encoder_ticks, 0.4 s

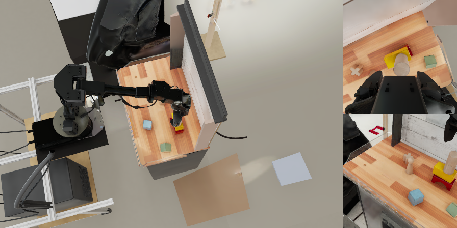R joints -13 13 3 3 74 9, 334 -84 150, 2 1 -100, -42 -91 -2, 55. Camera 237 -371 1095, 8 29 -95, 96 -27 0
1906,2199,2085,2078,2885,2156,55

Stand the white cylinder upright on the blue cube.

1904,2222,2073,2070,2883,2145,56
